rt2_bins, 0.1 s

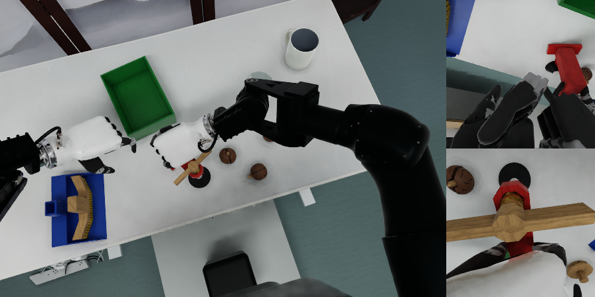R 409 45 104, 25 10 -96, -38 92 0, 36, tips -18 136 187, -13 184 189, -25 143 149, -46 147 143, -68 151 138. L 405 165 143, -44 -24 -87, 49 -87 0, 57, tips 43 107 189, 42 196 191, 49 130 148, 69 135 140, 89 138 129. Camera 191 -17 810, 26 -7 -96, -26 -96 0

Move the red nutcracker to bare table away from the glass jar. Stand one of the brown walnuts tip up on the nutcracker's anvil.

0 126 126 127 127 129 129 94 128 124 129 129 132 127 128 128 128 128 128 128 128 128 128 128 128 128 128 128 128 107 128 128 128 128 128 128 128 128 128 128 128 128 128 128 128
